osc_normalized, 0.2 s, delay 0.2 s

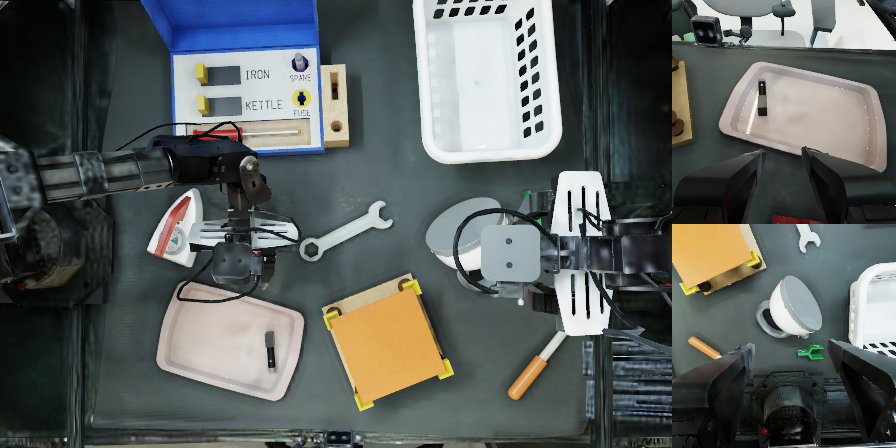R -6 -206 279, 0 25 -97, 100 1 0, 64. L -58 138 66, -79 6 -61, 2 100 6, 29. Camera 0 -2 857, 4 1 -100, 0 -100 -1

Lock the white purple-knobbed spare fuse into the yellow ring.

[0.000, 0.000, 0.000, 0.000, 0.000, 0.000, -1.00, 0.356, -0.012, 0.040, 0.055, -0.503, -0.032, 0.07]
